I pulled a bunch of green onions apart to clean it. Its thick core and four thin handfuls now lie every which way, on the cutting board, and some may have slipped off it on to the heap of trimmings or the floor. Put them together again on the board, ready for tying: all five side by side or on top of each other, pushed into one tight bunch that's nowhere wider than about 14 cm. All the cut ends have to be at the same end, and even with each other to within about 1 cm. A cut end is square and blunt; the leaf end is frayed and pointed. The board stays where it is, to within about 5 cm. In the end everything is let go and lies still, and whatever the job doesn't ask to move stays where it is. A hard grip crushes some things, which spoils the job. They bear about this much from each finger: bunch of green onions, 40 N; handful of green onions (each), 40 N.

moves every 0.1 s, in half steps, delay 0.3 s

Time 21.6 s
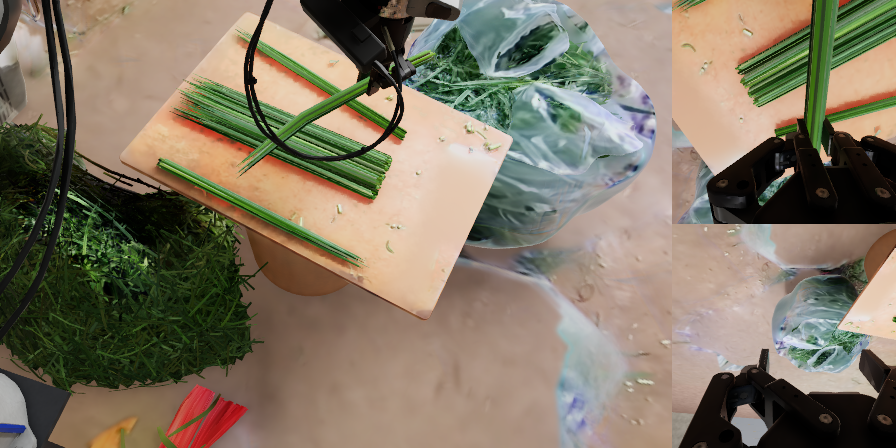C563 R626618304515588546404502528087e567574165 L532676398500600500444500583017e435576334

L504490496499570501490
L504490499499568499490
L504492499500558500490
L503492497500548500490
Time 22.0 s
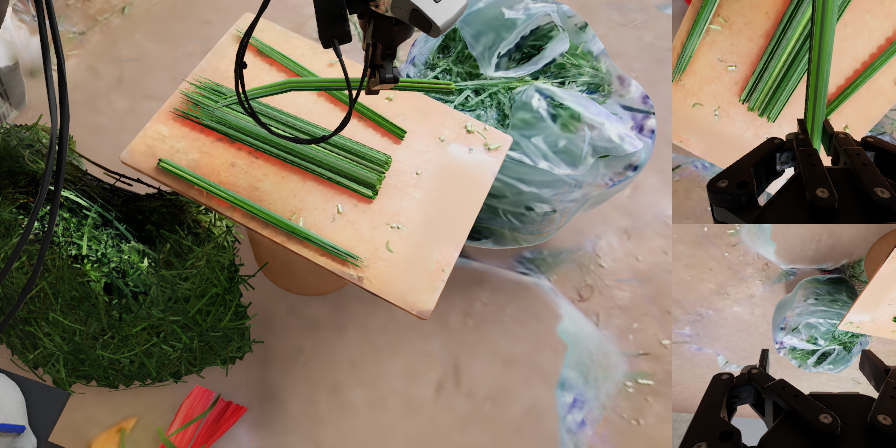C563 R626618304515588546404502528087e567574165 L532675396500600500495500600017e434576335

L501494499499532501490
L501496501499522499490
L500498503500510500490
hold
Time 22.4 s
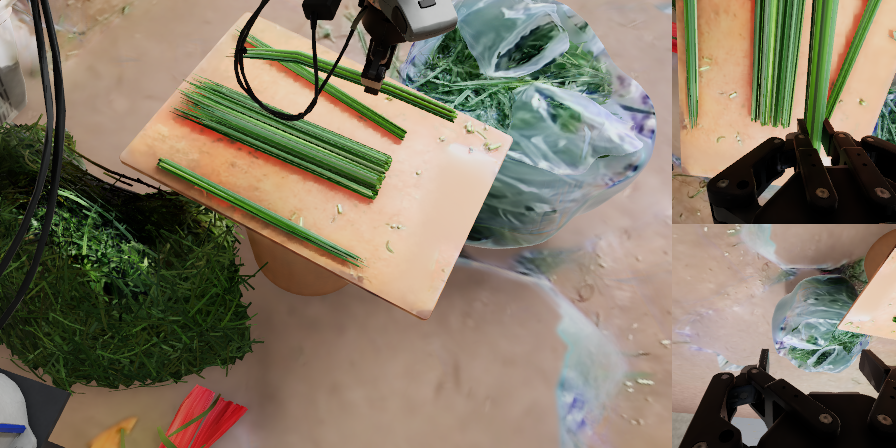C563 R626618304515588546404502528087e567574165 L533673395500600500534500594017e433577336

hold
hold
hold
hold
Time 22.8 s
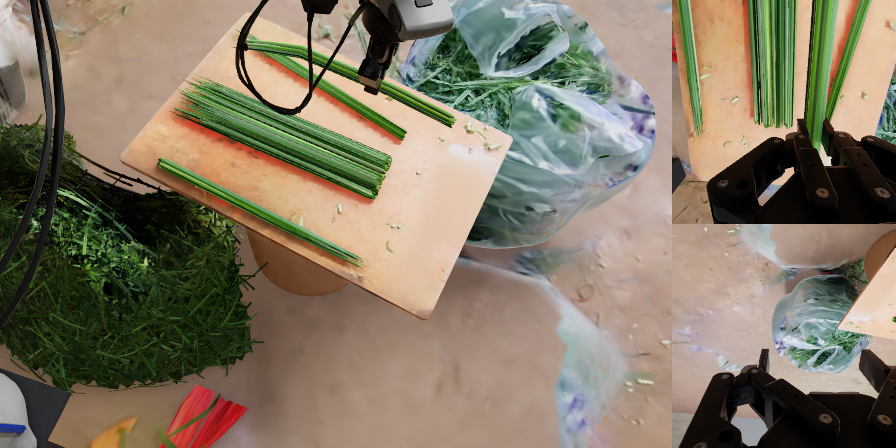C563 R626618304515588546404502528087e567574165 L533673395500600500540500591017e433577337

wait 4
L486510497
L473520493
L449534487
L436542480
L426548476
L426552476
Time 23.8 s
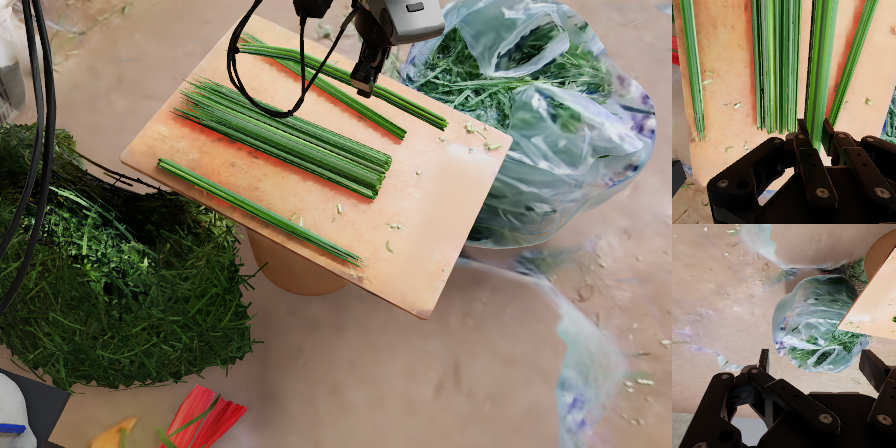C563 R626618304515588546404502528087e567574165 L529676395499600500540501592017e431575336

L446550481499498499490
L466548486
L489548495
L496552499
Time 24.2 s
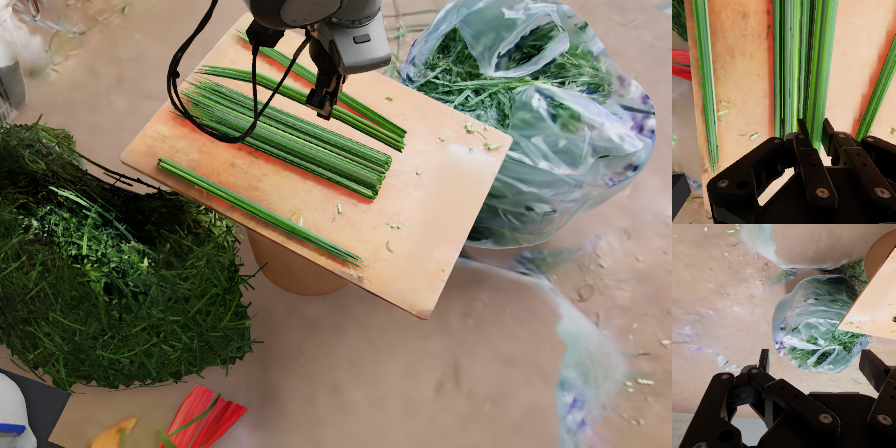C563 R626618304515588546404502528087e567574165 L515686391499600500540501592017e424571334

L500554503
L500554503
L500542503
L500532503
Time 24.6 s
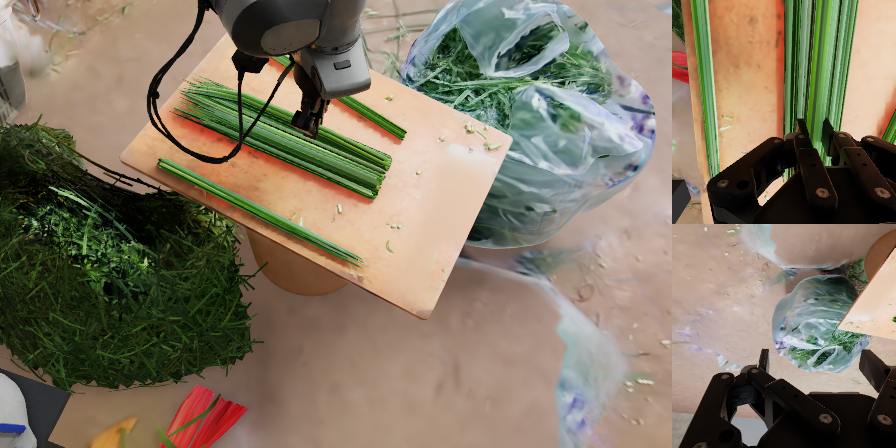C563 R626618304515588546404502528087e567574165 L512696389499600499540501592017e424572336

L500512503501500499514
L499502501501500499506
L497500500500500500506
L496500499
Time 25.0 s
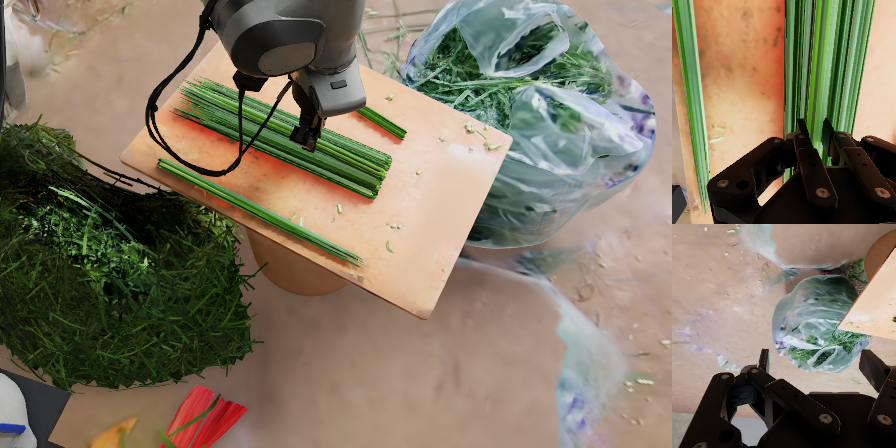C563 R626618304515588546404502528087e567574165 L512704389500600499540501592017e425576339

L499482501
L501466504
L509442511
L514432514500504500500
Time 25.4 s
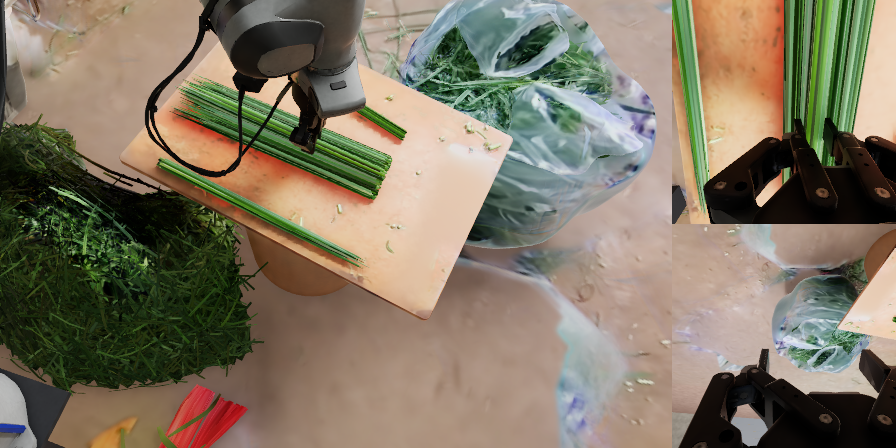C563 R626618304515588546404502528087e567574165 L512704389500600499540501592023e425575339

L535426533500510500526
L549426547499514501526
L562444562497518500523
L571462565497520500514
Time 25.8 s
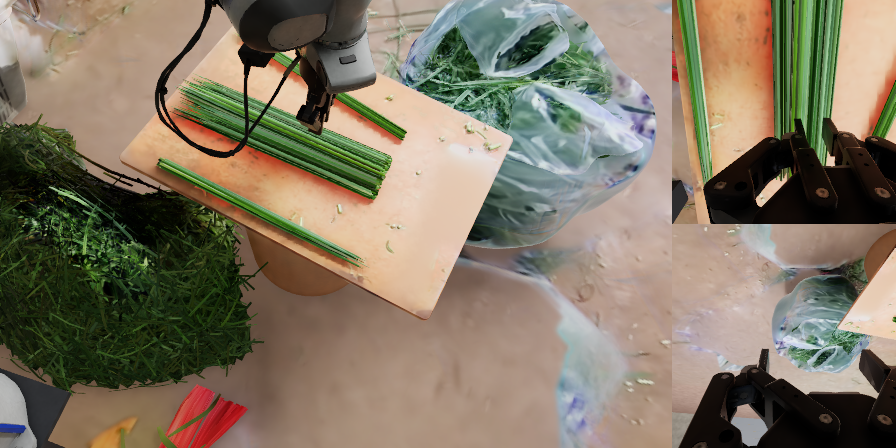C563 R626618304515588546404502528087e567574165 L515692392500600500542500591025e425573337

L559480560499516501505
L549480550500514503500
L533482532499510501500
L522488524500506500500
